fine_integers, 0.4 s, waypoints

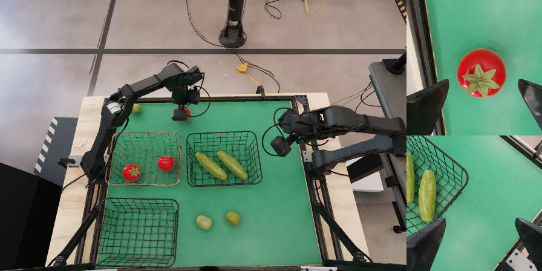R 69 -273 223, 35 30 -89, 66 -75 1, 79. L 276 107 79, 0 0 -100, -100 1 0, 79. Camera -309 12 1033, 43 0 -90, -2 -100 -1
6866,-27302,22298,-27163,-10384,-6675,7874,27634,10654,7862,-22076,22346,-90,7939

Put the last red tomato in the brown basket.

6851,-27286,22292,-27160,-10381,-6660,7978,27748,10702,4213,-22091,22348,-121,7980
